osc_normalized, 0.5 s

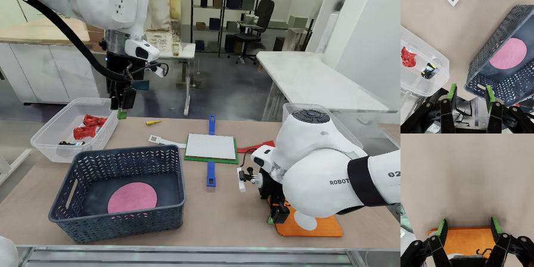R 254 -215 5, 0 0 -100, 100 0 0, 76. L 414 242 240, -17 20 -96, -77 -64 0, 48. Camera -82 23 555, 79 -4 -61, -1 -100 5

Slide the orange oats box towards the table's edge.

[0.129, -0.338, 0.001, 0.000, 0.000, 0.000, -0.81, 0.000, 0.000, 0.000, 0.000, 0.000, 0.000, -0.15]
